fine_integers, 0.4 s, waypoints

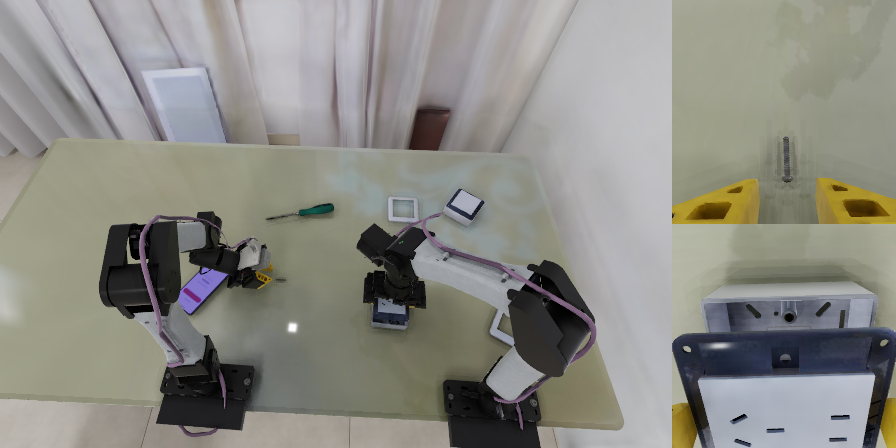R 189 -92 75, -2 0 -100, -3 -100 0, 81. L 253 217 39, 4 -78 -62, -100 -7 1, 25. Camera -128 18 895, 54 4 -84, 7 -100 0
18858,-9203,7475,31381,-477,-306,8147,25332,21719,3878,17474,-16264,8314,2506

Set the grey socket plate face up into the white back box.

18826,-9393,5646,31375,-581,-329,4102,25331,21719,3877,17464,-16279,8320,2440
